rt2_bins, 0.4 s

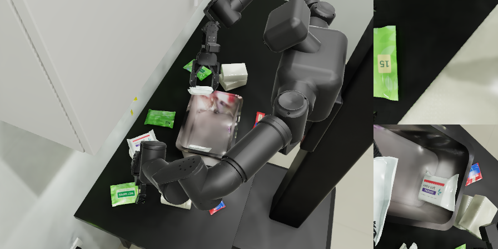R 334 -29 227, -16 59 -79, 91 41 12, 69. L 440 389 16, 23 15 -96, -53 85 0, 108. Camera 59 803 1167, 23 -55 -80, -92 -39 1

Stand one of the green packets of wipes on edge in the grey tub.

0 99 199 110 177 161 96 142 128 128 128 128 128 128 0
